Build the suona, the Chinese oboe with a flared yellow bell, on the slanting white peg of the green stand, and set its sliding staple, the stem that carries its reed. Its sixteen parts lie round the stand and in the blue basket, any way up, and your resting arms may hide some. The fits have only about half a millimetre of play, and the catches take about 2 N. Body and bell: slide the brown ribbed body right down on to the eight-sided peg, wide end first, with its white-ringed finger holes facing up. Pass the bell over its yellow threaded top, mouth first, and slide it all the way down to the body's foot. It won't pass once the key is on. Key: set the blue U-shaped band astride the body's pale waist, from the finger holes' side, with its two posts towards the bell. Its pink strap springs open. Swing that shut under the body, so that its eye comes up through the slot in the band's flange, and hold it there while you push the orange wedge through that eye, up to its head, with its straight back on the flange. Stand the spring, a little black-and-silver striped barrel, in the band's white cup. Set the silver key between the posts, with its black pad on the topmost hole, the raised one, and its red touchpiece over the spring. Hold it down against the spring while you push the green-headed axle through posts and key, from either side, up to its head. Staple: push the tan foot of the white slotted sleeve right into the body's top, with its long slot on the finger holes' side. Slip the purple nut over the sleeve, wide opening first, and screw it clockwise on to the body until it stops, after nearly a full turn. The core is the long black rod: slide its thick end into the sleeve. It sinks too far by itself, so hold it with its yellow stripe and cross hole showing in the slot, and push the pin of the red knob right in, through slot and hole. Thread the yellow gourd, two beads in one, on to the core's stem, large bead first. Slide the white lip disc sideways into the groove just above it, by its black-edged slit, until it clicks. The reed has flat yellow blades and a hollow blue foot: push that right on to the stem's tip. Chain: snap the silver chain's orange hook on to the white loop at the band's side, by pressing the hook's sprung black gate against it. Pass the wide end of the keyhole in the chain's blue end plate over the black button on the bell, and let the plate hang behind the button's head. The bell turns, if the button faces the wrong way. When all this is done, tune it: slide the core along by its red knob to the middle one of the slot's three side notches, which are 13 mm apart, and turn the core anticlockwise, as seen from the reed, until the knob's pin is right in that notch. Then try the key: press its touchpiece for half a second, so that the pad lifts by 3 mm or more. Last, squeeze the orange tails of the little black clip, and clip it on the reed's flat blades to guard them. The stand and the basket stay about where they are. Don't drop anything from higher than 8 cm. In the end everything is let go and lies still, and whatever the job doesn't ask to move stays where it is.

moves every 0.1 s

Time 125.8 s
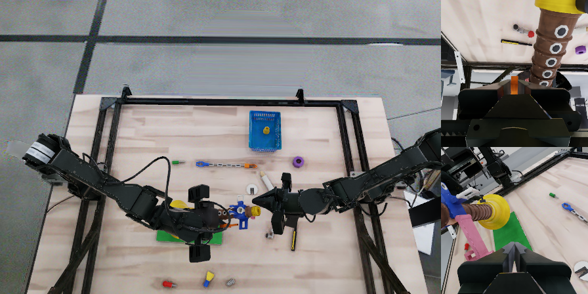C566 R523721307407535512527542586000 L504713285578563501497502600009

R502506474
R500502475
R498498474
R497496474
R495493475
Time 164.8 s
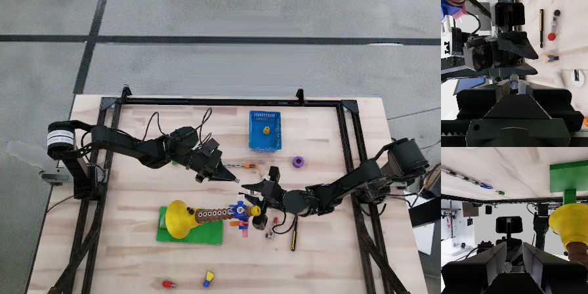C566 R516735319410526535464502407020 L512721322590525465477597509011

L503485501
L502484500
L502484500
L503484501
L502488501
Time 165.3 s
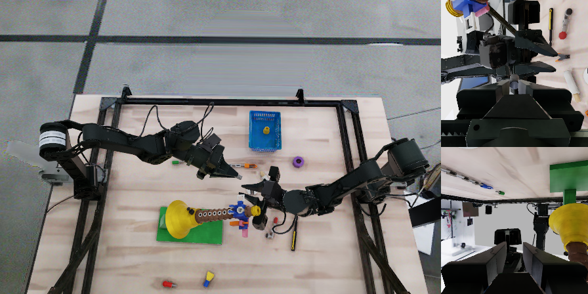C566 R516735319410526535464502407020 L514714323590525465477597509011

L501487500
L500487499
L500484500
L500485500
L500483500
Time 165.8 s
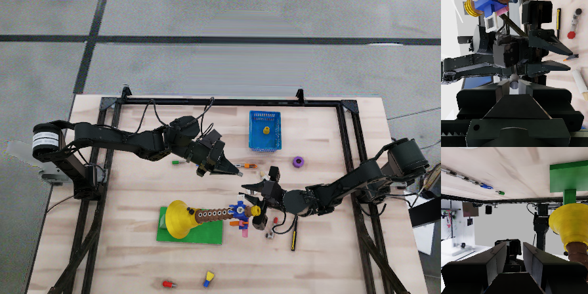C566 R516735319410526535464502407020 L514708323590525465477597509011

L500484500
L500484500501500500490
L500488500
L500488498502500501490
L500486497503500501490
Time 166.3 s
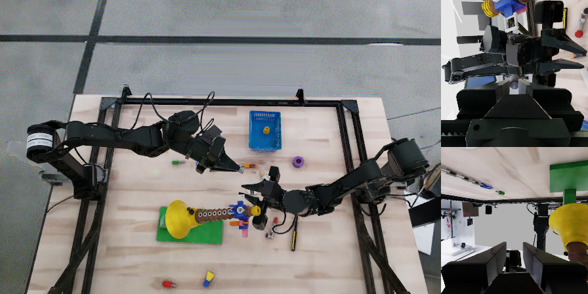C566 R516735319410526535464502407020 L514701322590526466476596511011

L500484497503501500490
L499485498503501500490
L499486497503500501490
L499485497503500501490
L499485497503500500490
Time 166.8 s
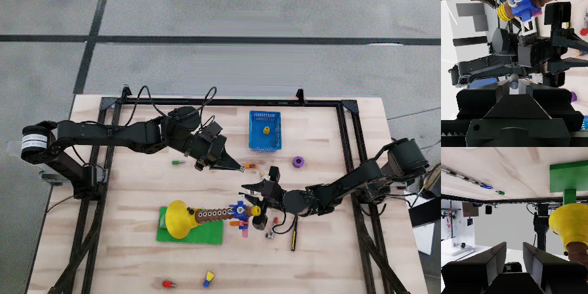C566 R516735319410526535464502407020 L514694321590529466475596516011

L499489498
L499489497505501501490
L500488494507502502490
L500486493509502502490
L499487492509502501490
